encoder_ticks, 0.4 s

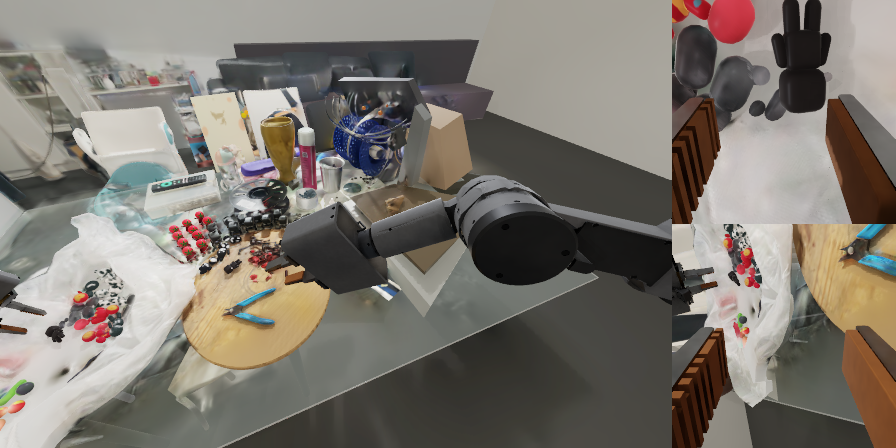R joints 43 80 -82 -67 -38 -112, 517 85 225, 11 82 -56, 1 -56 -83, 36. L joints -41 6 -77 -105 86 124, 506 622 71, 20 -25 -95, -86 42 -30, 31. Base. Camera 297 0 529, 74 0 -67, 1 -100 0
2540,2957,1120,1284,1614,772,36,1587,2122,1170,850,3027,3455,31,0,0,2048

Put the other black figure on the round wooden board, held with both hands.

2540,2957,1120,1284,1614,772,36,1623,2121,1170,837,2989,3474,30,0,0,2048
